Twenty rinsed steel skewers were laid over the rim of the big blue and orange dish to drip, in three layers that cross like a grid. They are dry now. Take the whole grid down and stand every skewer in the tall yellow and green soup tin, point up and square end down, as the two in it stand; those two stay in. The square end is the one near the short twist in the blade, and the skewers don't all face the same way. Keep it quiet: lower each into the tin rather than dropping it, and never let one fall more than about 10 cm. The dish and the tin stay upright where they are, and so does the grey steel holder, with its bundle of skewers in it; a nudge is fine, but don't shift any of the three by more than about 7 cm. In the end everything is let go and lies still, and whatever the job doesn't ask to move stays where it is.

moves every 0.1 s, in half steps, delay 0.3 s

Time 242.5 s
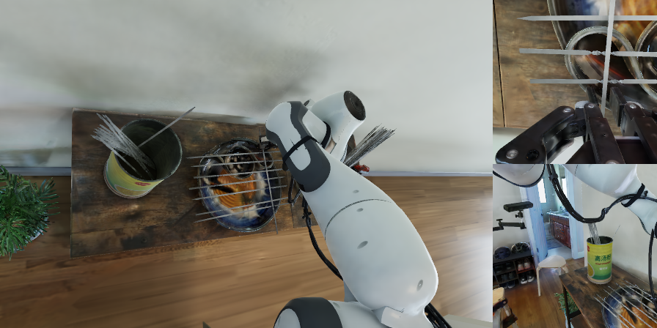C557 R617678322500600503402501479019e578564218

R497496499
R497494499
R496494499
R497496499
R497496497
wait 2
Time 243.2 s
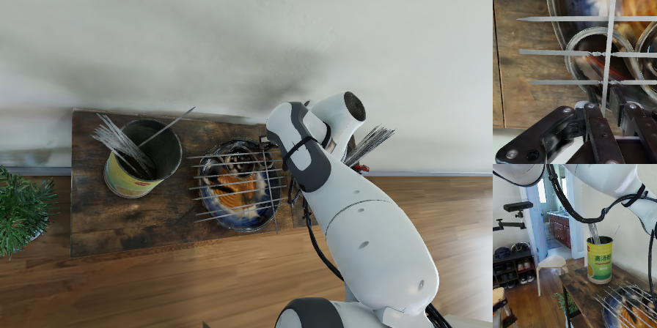C557 R617678322500600504402500479019e579564218

hold
hold
hold
hold
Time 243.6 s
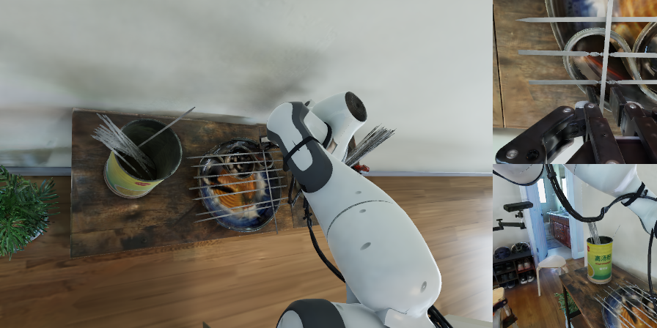C557 R616677322499600504402500479019e579563218

R501500502500500500481
R501500502500500500481
R501500502500500500483
R501500502499500498493
hold
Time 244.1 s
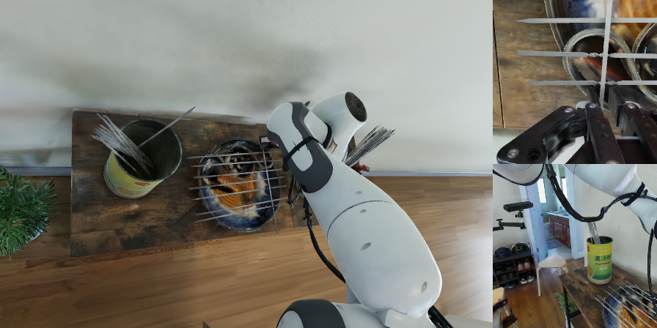C557 R616677322499600504402500479012e578563217

hold
hold
hold
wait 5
R504490499
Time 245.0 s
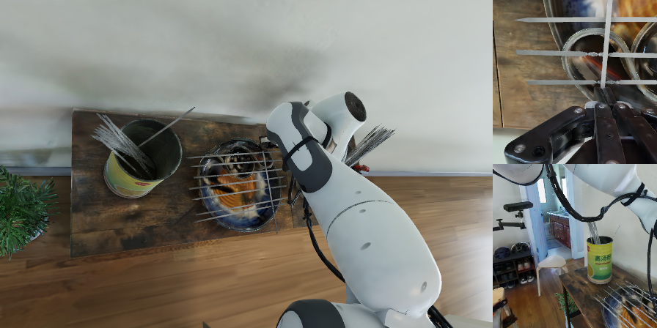C557 R616677322499600504402500479003e578563217

R503480497
R495448493500500500497
R487420488499498503497
R467382473500490511497
R452356462500484517497
R433340449504472528497
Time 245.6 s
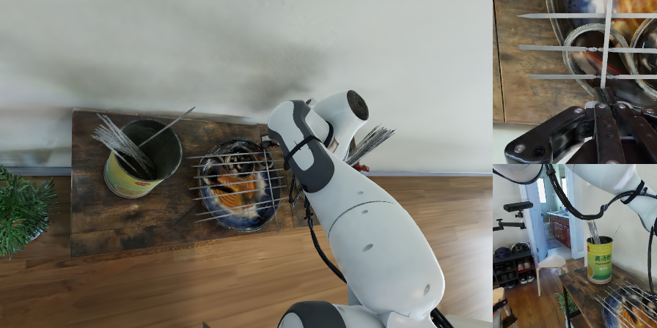C557 R616674323499600505402500479003e578561216

R419334444507464538497
R407336440512458547497
R403340441515456550497
R399346442520456550497
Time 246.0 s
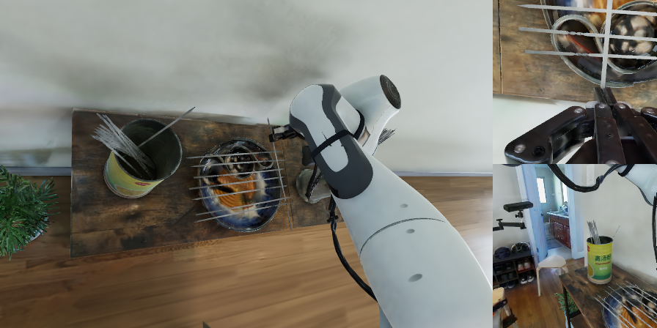C557 R610654321492600506405494471003e578551210

R396350446522456550497
R392354447526458548497
R391356450527460548497
R391358450531462546497
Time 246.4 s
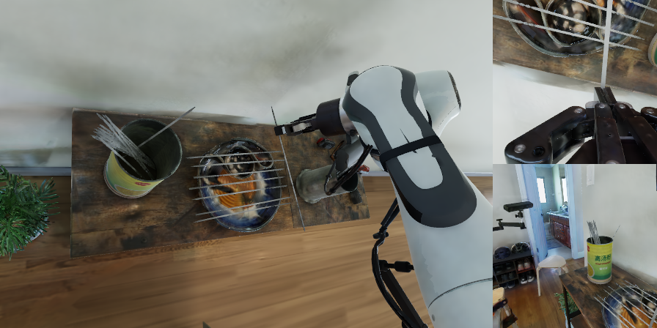C557 R596629315468594508416476451003e580540199

R389358450533462546497
R389358450537464544497
R387360451538466546497
R385362452539470545497
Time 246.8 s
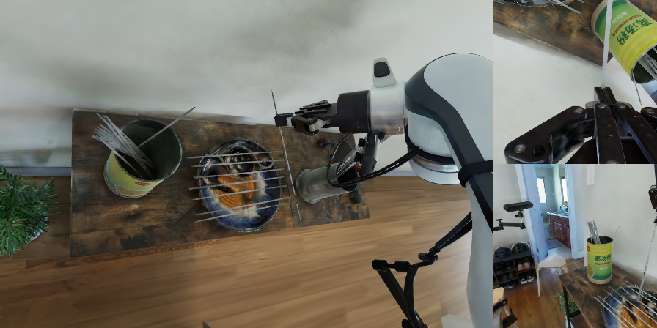C557 R580607310445583511435466432003e580533190

R383366452541472545497
R382370455543474544497
R380372454545476543497
R374378456547478543497
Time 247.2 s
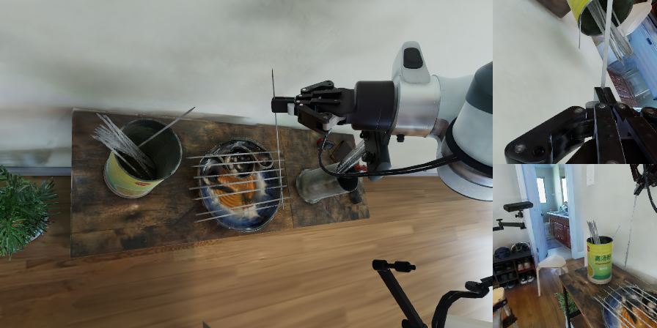C557 R563585305426566514456468416003e578528182

R372384456547480543497
R364398459546484541497
R358412463543488538497
R368446475533492528497
